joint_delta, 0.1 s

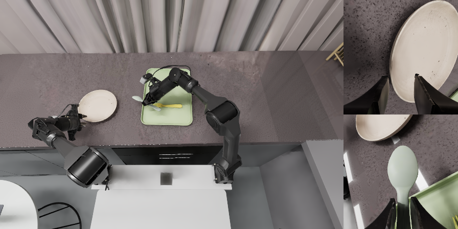R joints 36 109 -91 46 62 -39, 294 77 94, -10 69 -71, 79 -37 -48, 15. L joints 56 58 -37 -40 66 -8, 206 358 76, 57 -17 -81, 79 -18 59, 28. Camera -187 -39 829, 49 -1 -87, -1 -100 1

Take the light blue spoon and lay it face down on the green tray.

R489445602398461371485 L508516514516480512499
